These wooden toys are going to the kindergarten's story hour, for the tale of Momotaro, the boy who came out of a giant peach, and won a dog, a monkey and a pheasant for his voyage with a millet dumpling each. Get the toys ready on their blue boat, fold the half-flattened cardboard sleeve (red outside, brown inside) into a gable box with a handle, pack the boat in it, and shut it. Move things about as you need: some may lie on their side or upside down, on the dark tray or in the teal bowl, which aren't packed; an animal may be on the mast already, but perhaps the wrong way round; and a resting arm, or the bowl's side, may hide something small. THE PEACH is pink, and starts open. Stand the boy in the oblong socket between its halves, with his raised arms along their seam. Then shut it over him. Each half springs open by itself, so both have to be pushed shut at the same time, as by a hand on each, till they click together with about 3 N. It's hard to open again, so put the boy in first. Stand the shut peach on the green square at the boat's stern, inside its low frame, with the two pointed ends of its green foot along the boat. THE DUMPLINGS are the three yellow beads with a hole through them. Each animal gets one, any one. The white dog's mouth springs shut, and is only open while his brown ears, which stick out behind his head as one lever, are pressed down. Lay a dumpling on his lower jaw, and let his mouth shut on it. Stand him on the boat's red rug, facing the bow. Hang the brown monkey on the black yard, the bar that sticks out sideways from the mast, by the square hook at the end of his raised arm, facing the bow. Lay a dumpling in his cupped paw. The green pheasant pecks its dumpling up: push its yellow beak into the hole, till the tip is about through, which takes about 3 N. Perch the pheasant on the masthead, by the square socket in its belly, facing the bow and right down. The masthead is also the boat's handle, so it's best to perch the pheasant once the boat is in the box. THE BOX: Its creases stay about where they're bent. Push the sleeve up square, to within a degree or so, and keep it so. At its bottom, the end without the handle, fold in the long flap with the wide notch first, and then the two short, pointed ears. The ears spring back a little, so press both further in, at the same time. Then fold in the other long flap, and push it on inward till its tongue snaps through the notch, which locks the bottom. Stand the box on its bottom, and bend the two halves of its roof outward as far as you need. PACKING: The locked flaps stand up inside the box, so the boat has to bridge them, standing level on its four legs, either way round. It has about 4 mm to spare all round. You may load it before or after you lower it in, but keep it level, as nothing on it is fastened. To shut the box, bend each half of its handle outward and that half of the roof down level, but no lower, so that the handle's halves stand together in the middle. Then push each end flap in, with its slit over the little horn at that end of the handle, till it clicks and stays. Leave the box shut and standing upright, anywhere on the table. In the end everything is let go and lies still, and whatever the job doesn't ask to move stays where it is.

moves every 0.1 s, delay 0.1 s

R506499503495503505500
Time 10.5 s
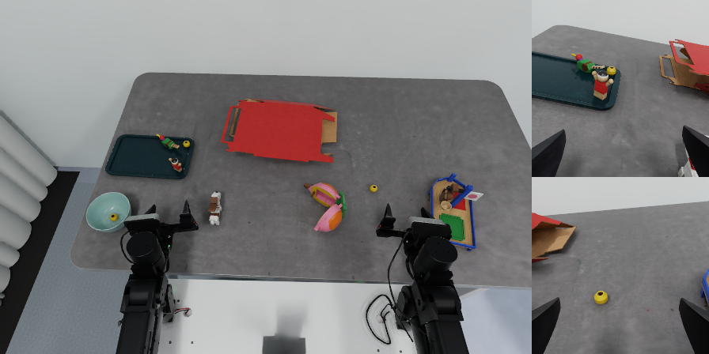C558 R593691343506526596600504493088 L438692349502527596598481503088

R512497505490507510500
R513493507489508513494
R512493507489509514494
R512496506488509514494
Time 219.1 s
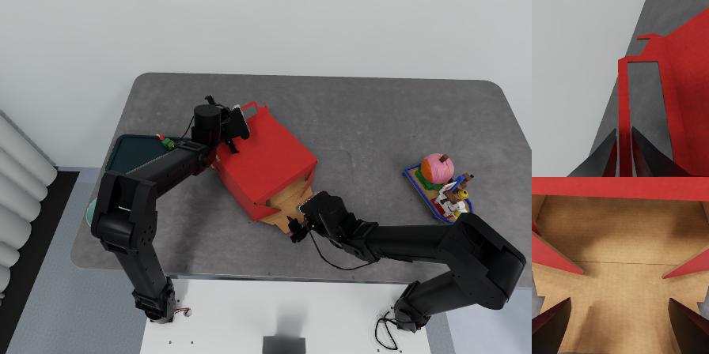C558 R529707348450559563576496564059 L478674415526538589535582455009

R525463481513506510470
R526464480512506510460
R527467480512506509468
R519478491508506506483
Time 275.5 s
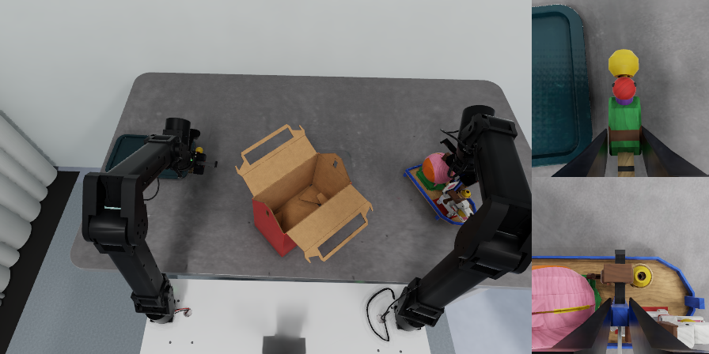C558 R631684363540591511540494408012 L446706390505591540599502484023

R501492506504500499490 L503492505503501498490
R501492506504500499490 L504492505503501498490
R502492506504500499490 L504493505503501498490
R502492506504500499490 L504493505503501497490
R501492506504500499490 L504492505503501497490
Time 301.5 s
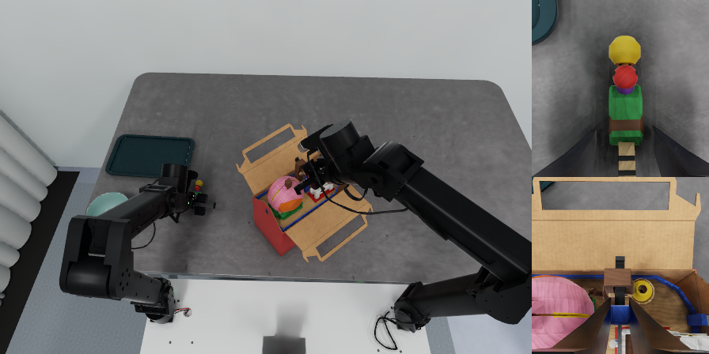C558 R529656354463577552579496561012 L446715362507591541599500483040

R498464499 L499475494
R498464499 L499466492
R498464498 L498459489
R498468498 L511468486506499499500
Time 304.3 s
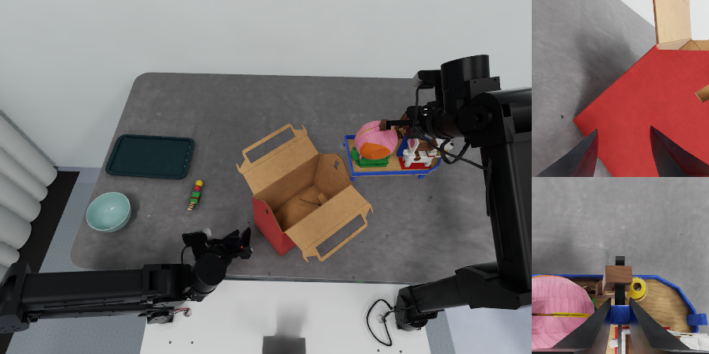C558 R584631362503579561600495501012 L489688328551536579572433484037

R527507505503509502490 L516488491500500482500
R524505505503508501490 L514488493500500484500
R522507506504507501490 L513488493499500483495
R524512505504508501490 L515488491498501482495
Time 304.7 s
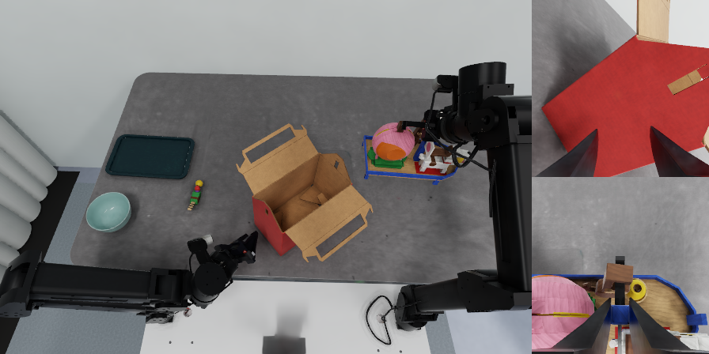C558 R594637362510580560599495490012 L494686324557527578559421484036

R520509504504506501490 L513488493498501484500
R520510505504506500490 L513488493497501484500
R523513506505507500490 L515488491496502482500
R520511506504506500490 L513489492497502485500
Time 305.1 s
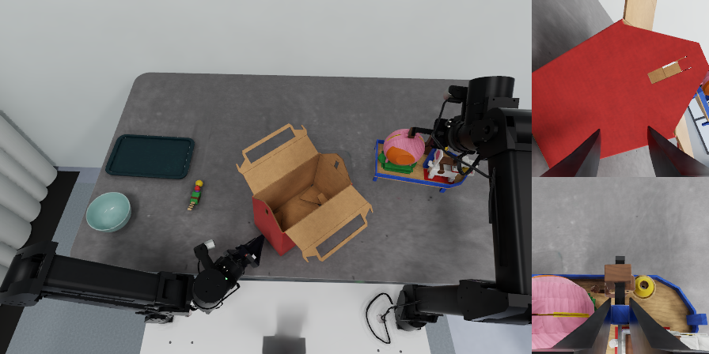C558 R603645362517580557598495478012 L499685321563519575543411487033

R516515505504505500490 L513488492496502484500
R514520505505504501490 L515489491495502482500
R511515505505503501490 L512490492496502485500
R506517507505501500490 L512488492495502484500
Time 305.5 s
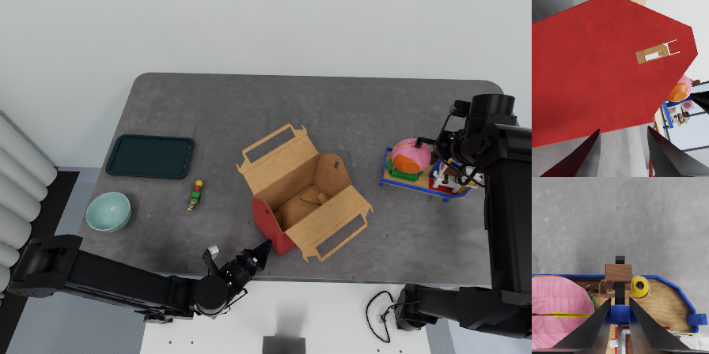C558 R609655361521581554596494471012 L504683317568512572527404491033

R502521508506500500490 L514489491494502483500
R501516507505500500490 L512491493495502486500
R500518506504499500490 L512488493494503485500
R499521507506499500490 L514488491493504483500
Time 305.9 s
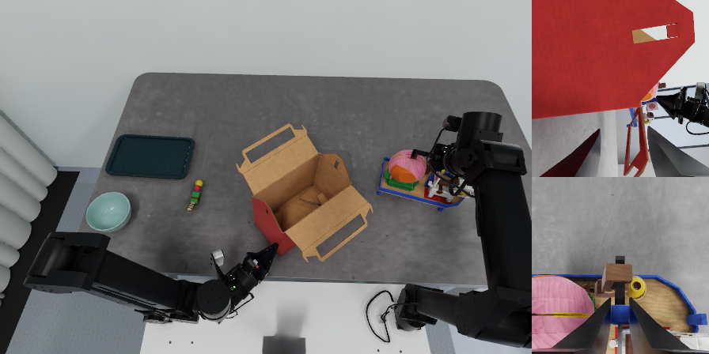C558 R610666361522581555595494470012 L508681315571507570511401498033

R499516507505499500490 L512490491494503486500
R499518506505499500490 L507491495497502491500
R499520508506499500490 L503492498499501495500
R499516508505499500490 L502495499
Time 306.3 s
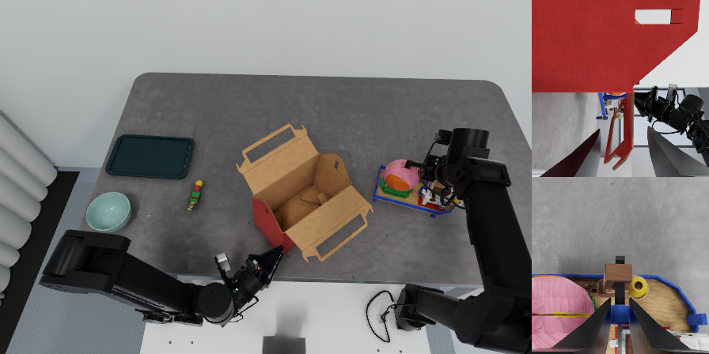C558 R610678361522580555595494470012 L511680313573502568500400503033

R499513507505499500490 L502496499
R500510509506499500490 L502496499
R500508508505499500490 L501496500
R499504508505499500490 L501496499
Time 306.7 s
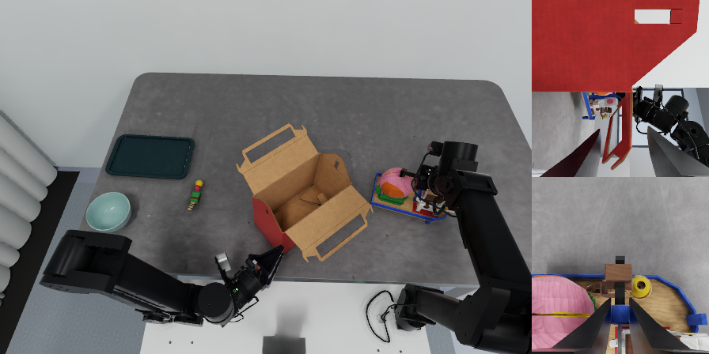C558 R610685360522580555595494470012 L511680313573502568500400503033

R499503508505499500490 L501496499
R499499507504499500490 L502497500
R499499507504499501490 L502497500
R499500506504499501490 L501496500
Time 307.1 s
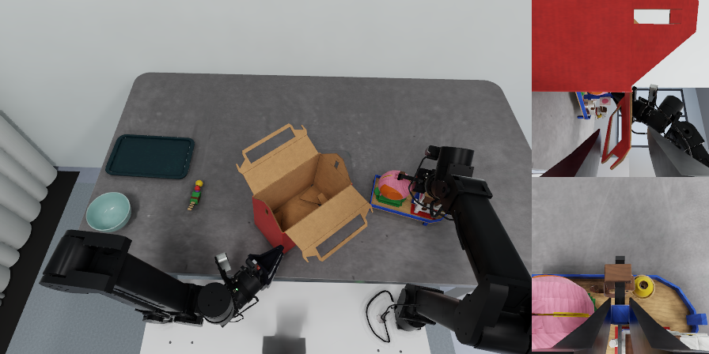C558 R610688361522579557595495470012 L511680313573502568500400503033

R499502506503499501490 L501496499
R499504504 L501497499
R499506503 L502497499
R499507502 L502497499
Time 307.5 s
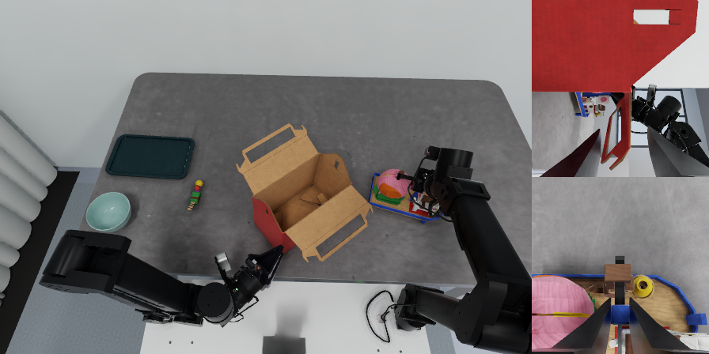C558 R610689362521578559595496470012 L511680313573502568500400503033

R499506501 L501497499
R499505499 L501496499
R499505498 L502496499
R499505498 L502497500
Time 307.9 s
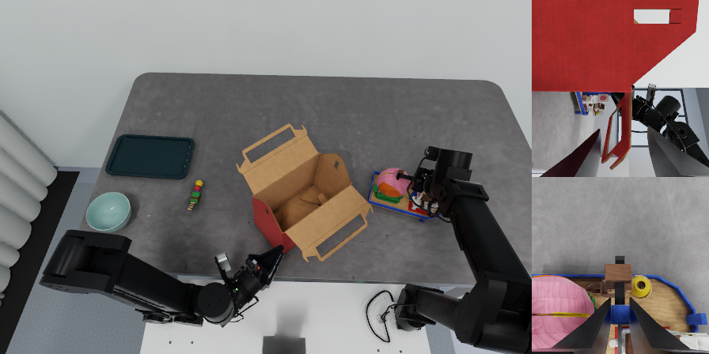C558 R610689363521577560595497471012 L511680312573502568500400503033

R499505498 L502497500
R499505498 L501496500
R499505498 L501496499
R499505498 L501496499
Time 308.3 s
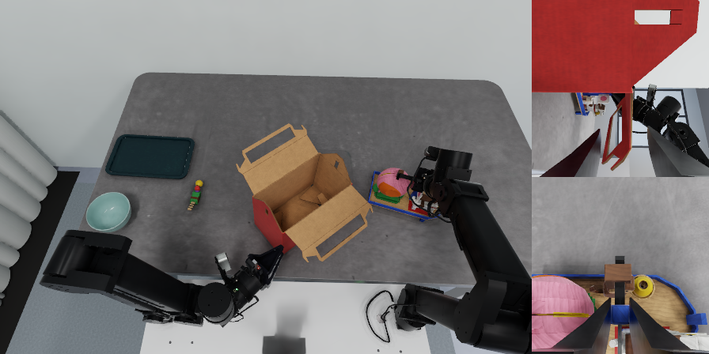C558 R610689363521577560596497471012 L511680313573502568500400503033

R499504498 L501496499
R499504498 L502496499
R499504498 L502497499
R499504498 L502497499
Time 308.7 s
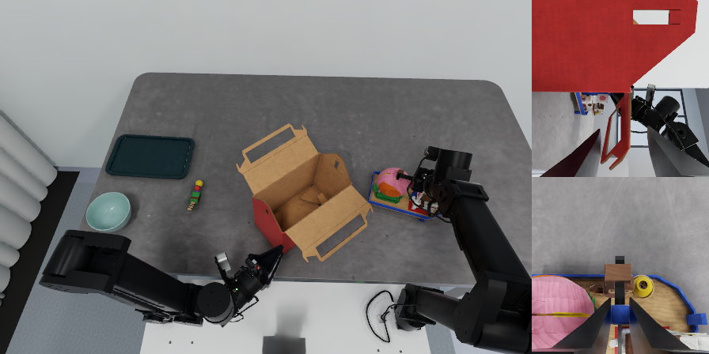C558 R610689363521577561596497471012 L511680313573502568500400503033

R499504498 L502497499
R499504498498499500520 L508495505501500500495
R499504498498499500520 L515493512501500500495
R500502498499500500515 L518494514
R500497500 L519496513
R500497500 L518496514
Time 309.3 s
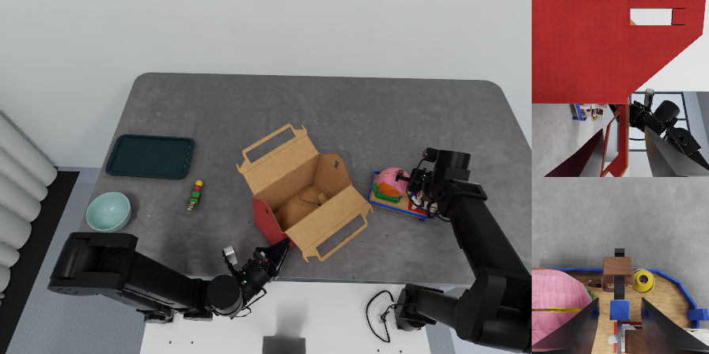C558 R610691363521578558596496471030 L516679318572503569501400503029

R500497500 L518495514
R498491495 L516495511
R496484491 L513495509
R495477486 L508494505501502498471
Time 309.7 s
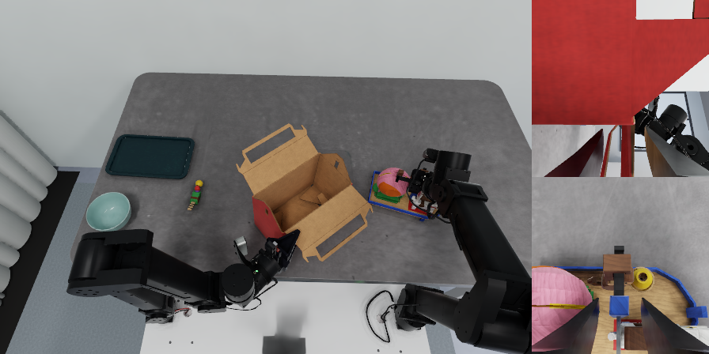C558 R609689361521578559596496471030 L521679323572503569501400503029

R495476485 L504494501501502498471
R496480487 L503494499501501498484
R497484489 L502500499
R498486490 L502500499
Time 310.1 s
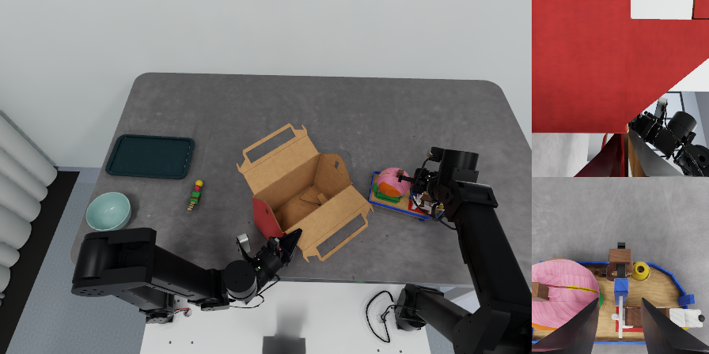C558 R607682357520578559596496472030 L522678323573501569499400503002

R499487492 L502499499
R499488493
R499489494
R499490494
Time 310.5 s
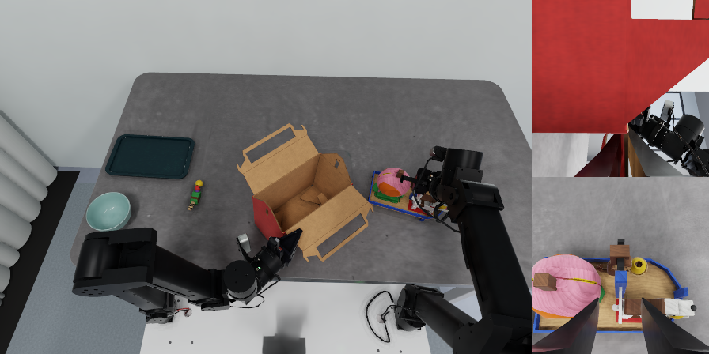C558 R607678355520578559596496472030 L522678323573501569499400503002

R500491494
R500490495
R500491496
R500494497
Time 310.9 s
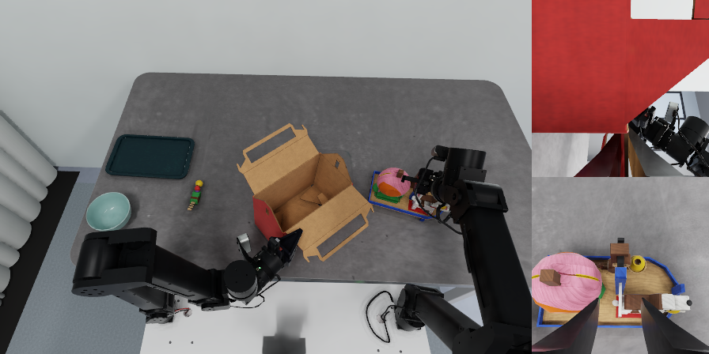C558 R606676353520578559596496472030 L522678323573501569499400503002

R500496498
R501496499
R501496499
R501496499
R501496499
R501496499
R501496499
R501496499
R501497499
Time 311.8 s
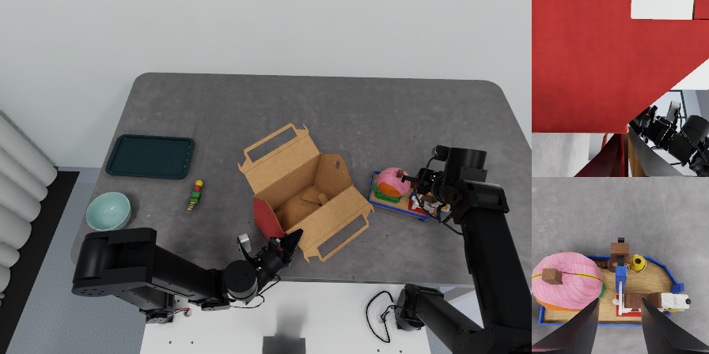C558 R606675353521578559596496472030 L523678323573501568500400503002

hold
hold
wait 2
L496495505496500497498
L492491511492500494498
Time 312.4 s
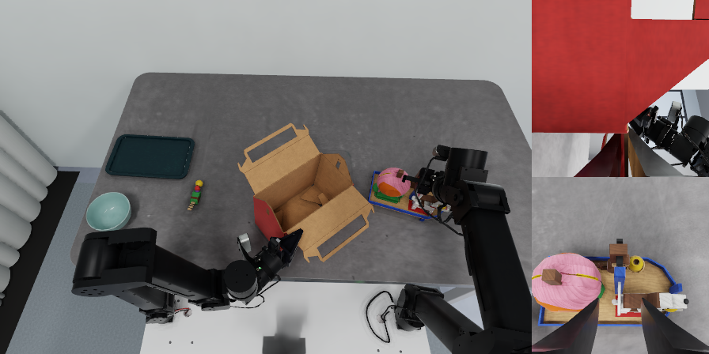C558 R606675353521578559596496471030 L522677323574502568499400504002

L489489515490500492498
L488489515489499492498
L488489515489499491498
L488489516488499491498
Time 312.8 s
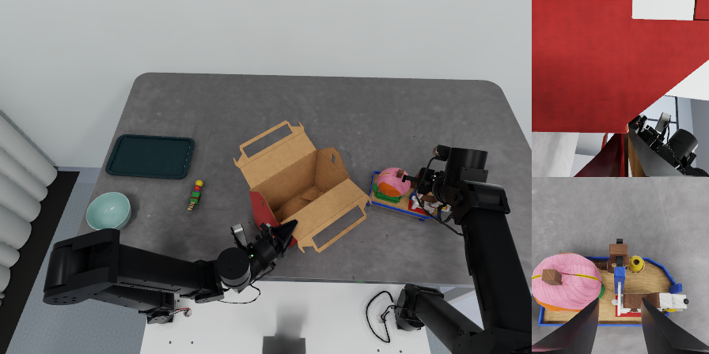C558 R606675353521578559596496471030 L518673328574503567490402516002

L488490517488499491498
L487491517488499491498
L486492518489498491498
L486492518489498492498
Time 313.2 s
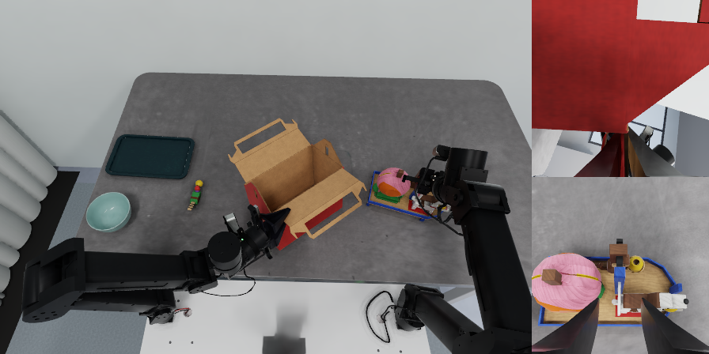C558 R606675353521578559596496471030 L514669334575505566480407530002

L486492519488498492498
L485493520488499492498
L484495520488499491498
L484496520488499491498
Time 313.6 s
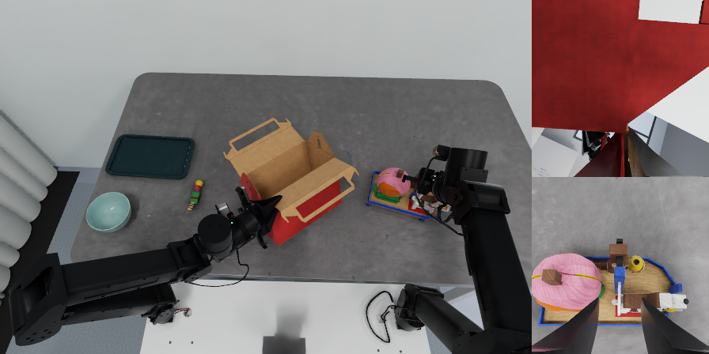C558 R606675353521578559596496471030 L509666341576507565471415543002

R485504498503494499500 L485497519489499492498
R471509496506489498500 L486498518490498493498
R471508497506488499500 L489499513492498495498
R471506499507489499494 L489500514492499495498
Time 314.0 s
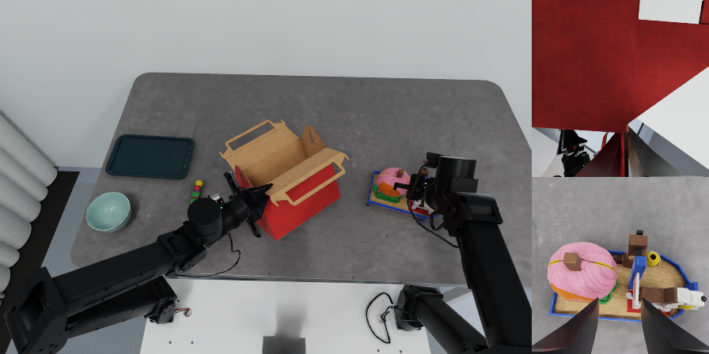C558 R599678351516575564598496481030 L505664347576508564464423552002

R466507498509487499494 L487501516491499494498
R470507498508489499500 L489501514492498495498
R471506498508489500495 L490502514492498495498
R468506498509488500500 L488502516491498494498
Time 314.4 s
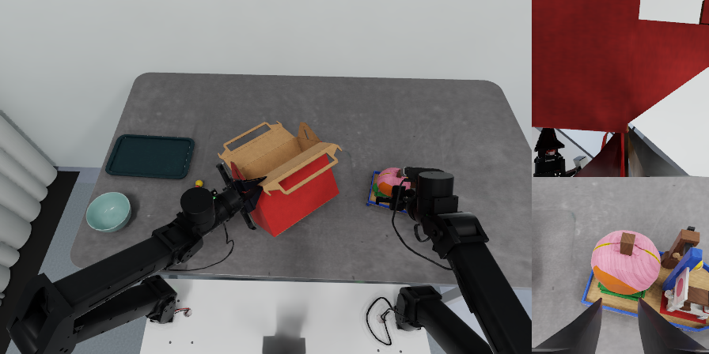C558 R588682350506568573600495496024 L501664352576509564459430559002

R470506498508489500500 L488502514492499494498
R470506498508489501500 L489503514492499495498
R467506497509488501500 L489504515491499494498
R469505497508489501500 L490504513492499495498
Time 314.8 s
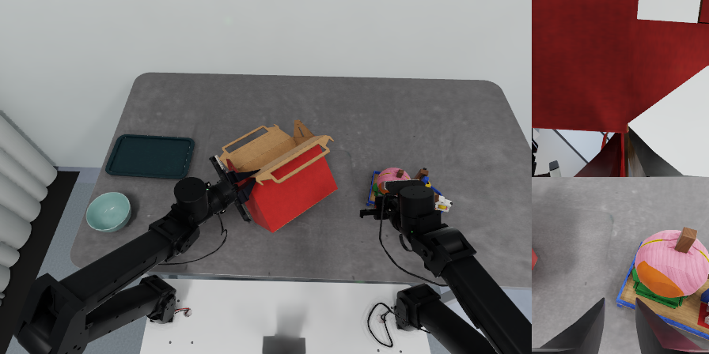C558 R576686348493562579599495513022 L497664358577510563454440565002

R469505498508490502493 L491504512492499495498
R466505497509489503493 L491504512492499495498
R469505497509489503500 L491504511493499495498
R469504498509489504495 L492505510493500495498
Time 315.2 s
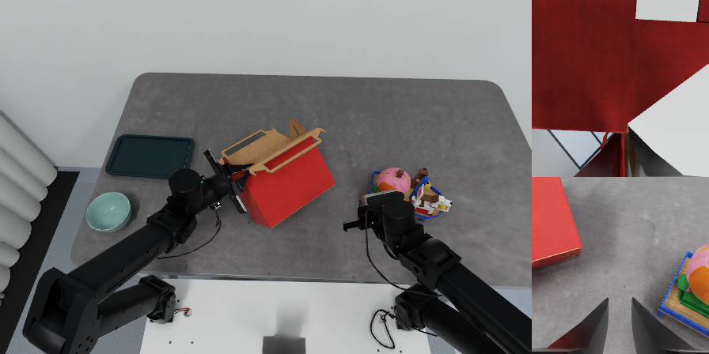C558 R564690346480554582596495527015 L494665362577510563450448569002

R465504497509488504500 L491505511493500495498
R468503497508489503500 L493504509494500496498
R468503497509489504500 L493504509494500496498
R465504496510488505500 L492505510493500495498
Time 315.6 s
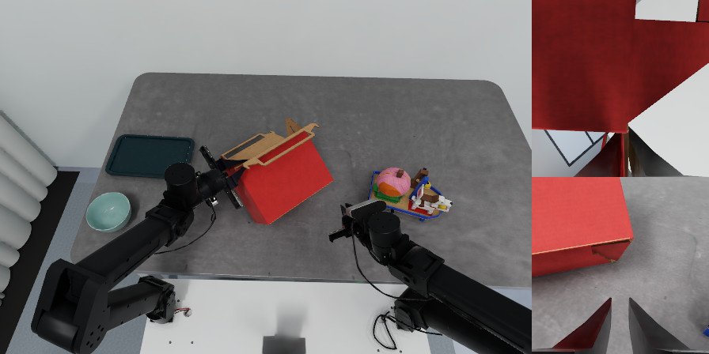C558 R553694345466546582591495540012 L491666366578511562448455573002

R467503496509489505500 L493505510494500495498
R466501496509488506500 L496503505496500497498
R465501496509488506500
R467501495508488506500
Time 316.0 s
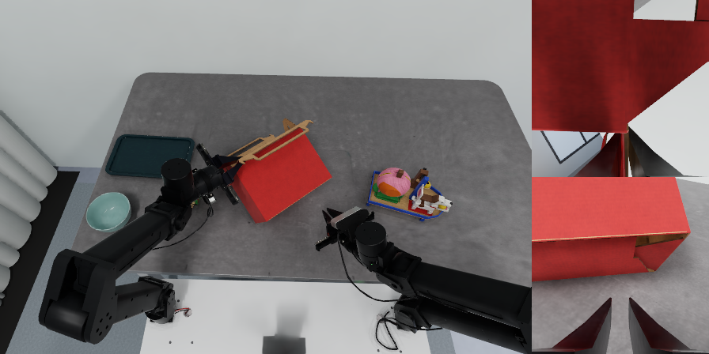C558 R541699344453538580585495553012 L489668369578511562446461575002

R478496497506492505500
R482496497505493505489
R482500496504493504489
R482501495504493504500
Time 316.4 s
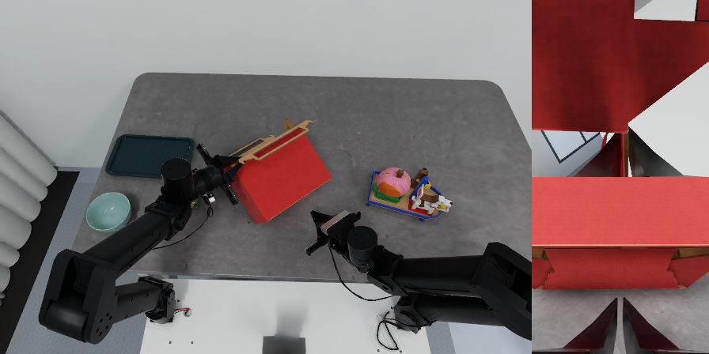C558 R533700344445532577580496559000 L489668368578512562446462575002

R485499496504494504500
R488499496503495503500
R489499496503495502500
R490500496503495502500
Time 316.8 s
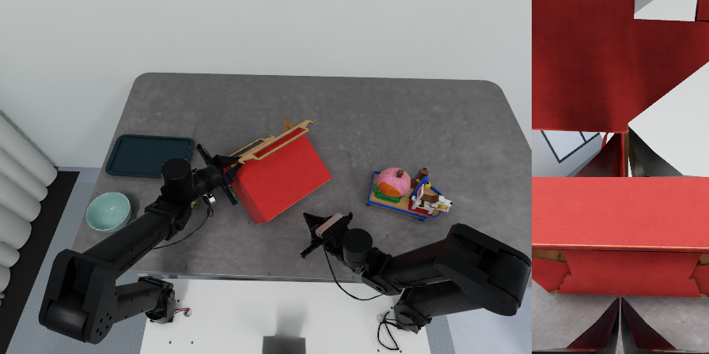C558 R529701343440528575578496563000 L489668368578512561446462575002

R490500496502495502500
R491500496502495502500
R493501496502496501500
R496500496501497500500
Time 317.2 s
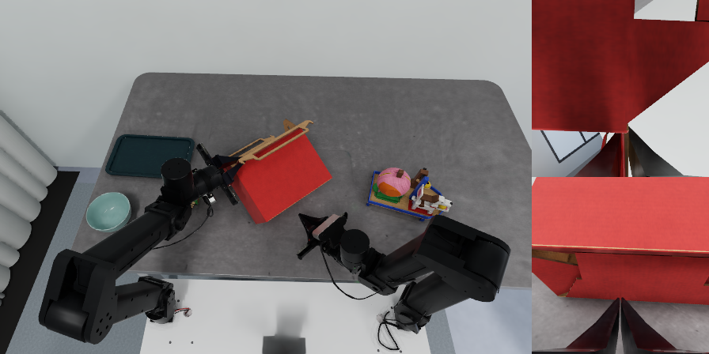C558 R526701343437525574575496566000 L489668368578512561446462575002

R497499497
R498501497
R499503496
R499503496
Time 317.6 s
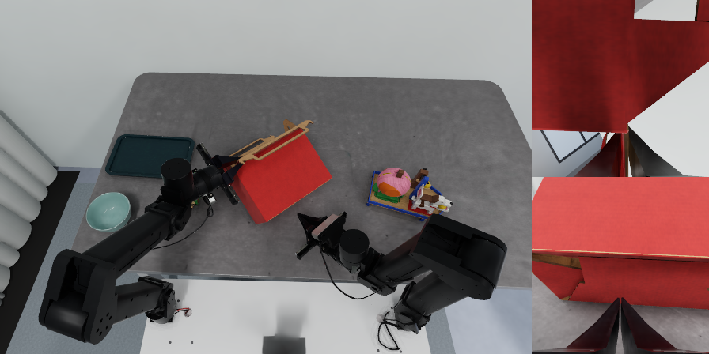C558 R526701343436524573575497566000 L489668368578512561446462575002

R499503496
R500502497
R500502497
R499502497
R499503497
R500503497
R500502497
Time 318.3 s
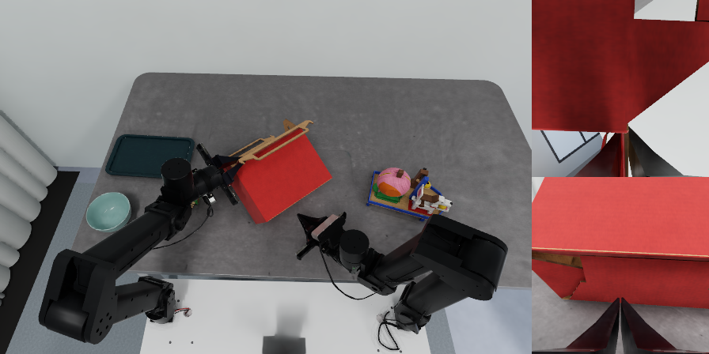C558 R526701343436525573575496566000 L489668368578512561446462575002

R499501497
R499501497
R499502498
R500502497
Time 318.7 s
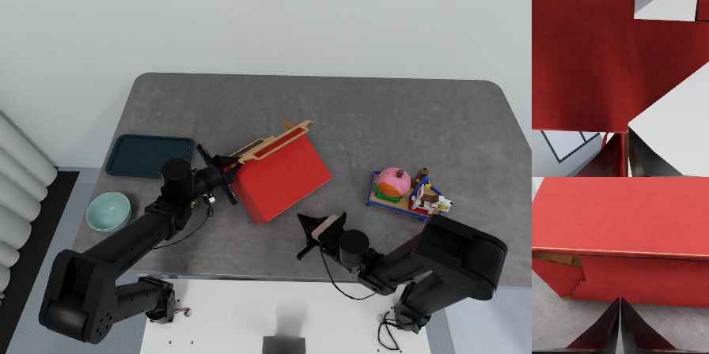C558 R526701343436524573575496566000 L489668368578512561446462575002

R500503497
R500503497
R499502497
R499501497
R499501498
R492505506
R485508512
R488506509
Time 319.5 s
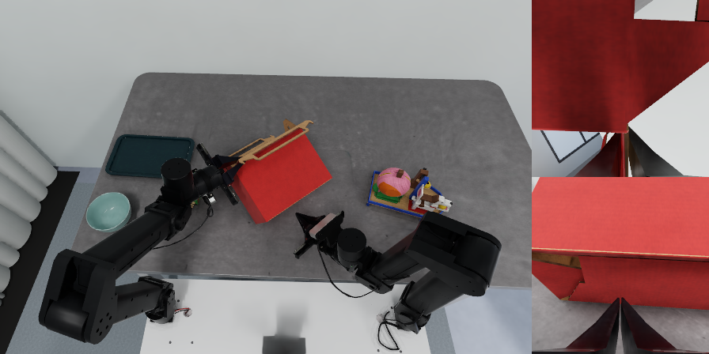C558 R523702346437525573575496566000 L489668368578512561446462575002

R490504507
R489504508
R490504506
R492503505
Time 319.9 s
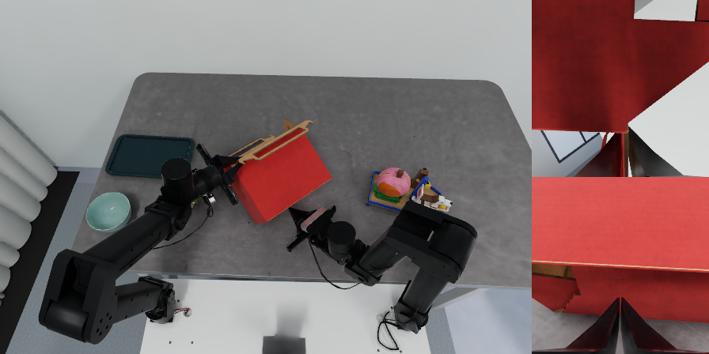C558 R519703350436524573575497566000 L489668368578512561446462575002

R493503505
R494503503500499500500
R495504501 L502501499
R496502502 L503503497499501500498
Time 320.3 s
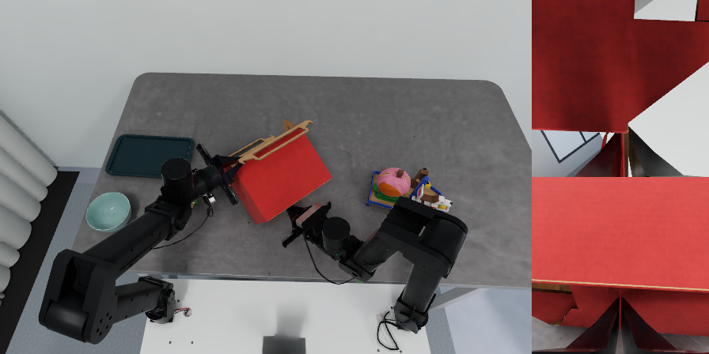C558 R517703352436524573575497566000 L489668368578512561446462575002

R496501502501499500500 L503505497498501500498
R496502502 L503506497497502501498
R496500502 L503508496497502501498
R496498502 L504510495496502501498
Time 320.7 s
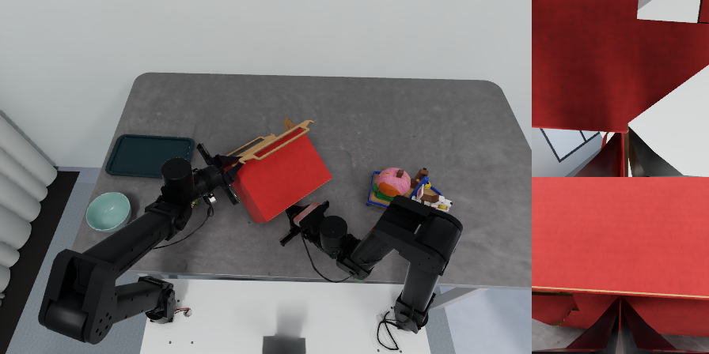C558 R516704354437524574575497566000 L490667369578511561446462575002

R497498501 L504510494496503501498
R498499499 L504510494496503501498
R498499499 L504510493496503501498
R498498499 L504510493496503501498
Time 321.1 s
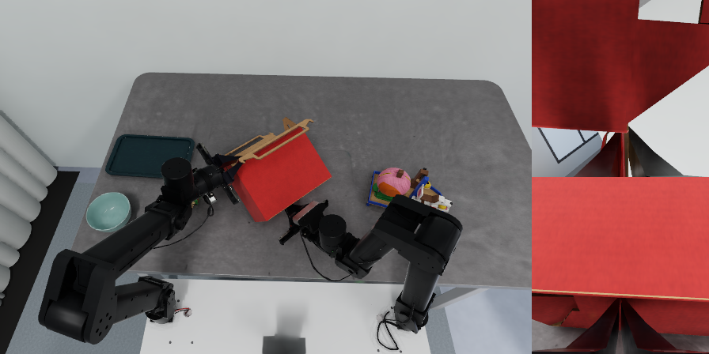C558 R516704354437524574575496566000 L490667369578511562446462575002

R498498499 L504510494496503501498
R498499499 L504511494496503501498
R498499499 L504510494496503501498
R498498499 L504510494496503501498
R498498499 L504510494496503501498
R498499499 L504510494496503501498
R498499499 L504511494496503501498
R498498499 L504509494497503501498
R498498499 L504508494497503501498
R498499499 L504509494497503501498
R498499499 L504509494497503501498
R498499499 L504509495497503500498
R498498499 L504509495497503500498
R498498499 L504508494497503500498
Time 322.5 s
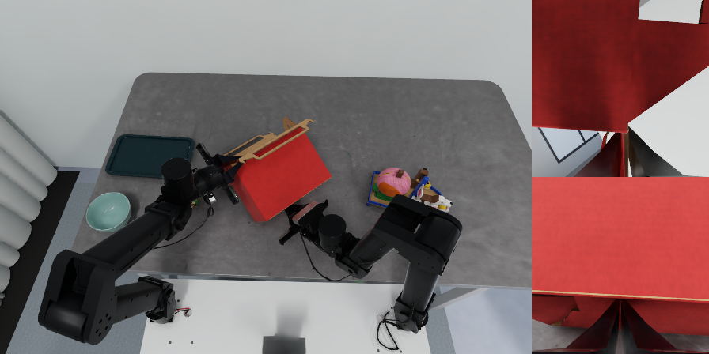C558 R516704354437524574575496566000 L490667369578511562446461575002

R498499499 L504508494496503501498
R498499499 L504509494496503501498
R498498499 L504509494496503501498
R498498499 L504509494496503500498
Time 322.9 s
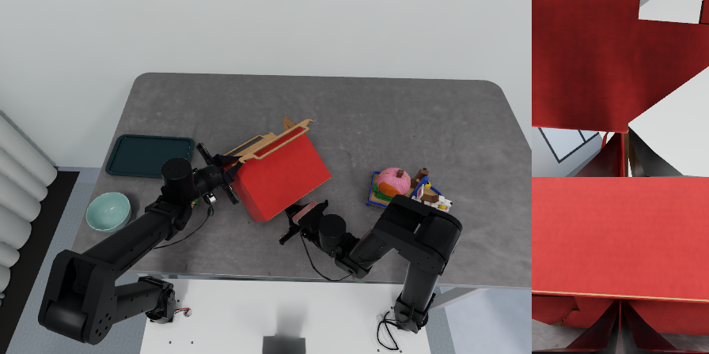C558 R516704354437524574575496566000 L490667369578511562446461575002

R498499499 L504509495496503500498
R498498499 L504511494496503501498
R497497500 L504512493495503501498
R496497501 L504514493494503501498
R496497502502499501500 L504515493494504501498
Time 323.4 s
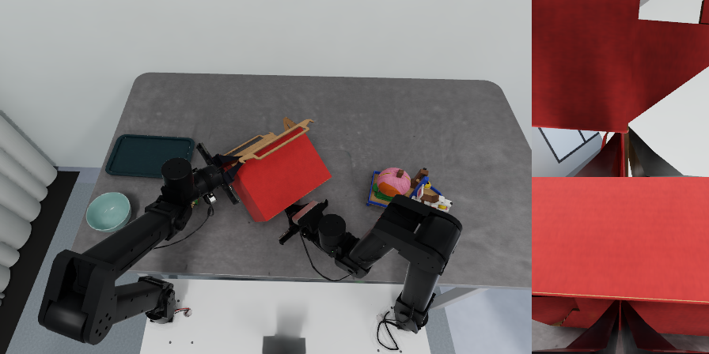C558 R515704354437525574575496566000 L490667369578511562446461575002

R495496502 L504515493494504501498
R495495503502499502500 L504515492494504501498
R496496502 L505515492494504501498
R497496500 L505515492494504501498
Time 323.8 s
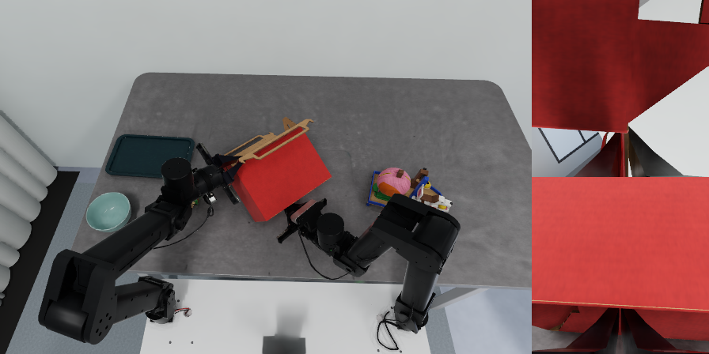C558 R515704355437524574575496566000 L490667369578511562446461575002

R498496500 L505515492494504501498
R498496500 L505515492494504501498
R498496500 L505515492494504501498
R497496500 L505514492494504501498
R497496500 L505514492494504501498
R498496500 L505514492494504501498
R498497499 L505514492494504501498
R498497499 L505514492494504501498
R498496500 L505514492494504501498
R498496499 L505514492494504501498
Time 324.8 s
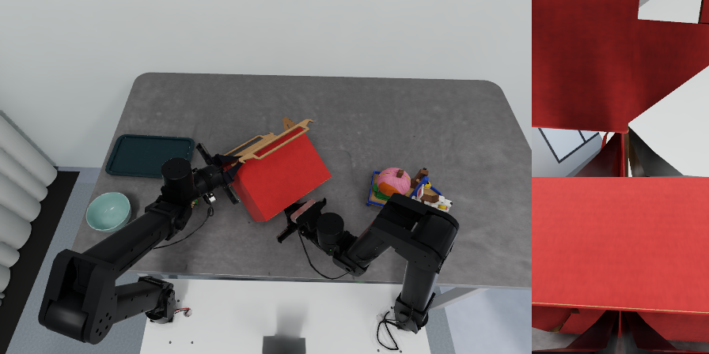C558 R515704355437524574575496566000 L490667369578511562446461575002

R498497499 L505514492494504501498
R498497499 L505514492494504501498
R498496499 L505514492494504501498
R500498495501498501500 L503511494495503501498
R503500491500498500500 L501508497497502500498
R505501489 L500505498498501500498
R507503488499499499500 L498501500499499500498
R513501483 L498499501
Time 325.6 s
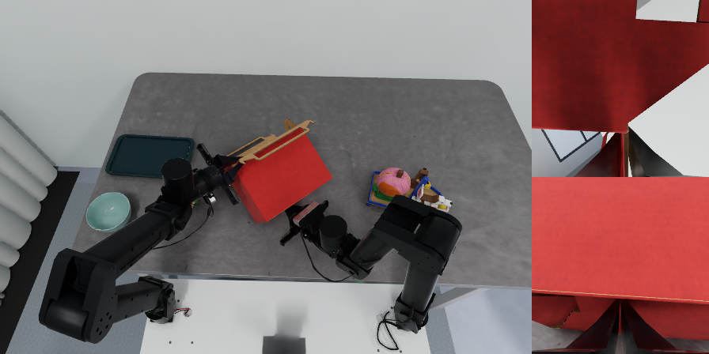C558 R517704352436524573574496567000 L490668368578511561447462575002

R518499478 L498499502501499500498
R521498477 L498498503
R521500477 L497496504502498500498
R527496490497505497514 L496494504503497500498
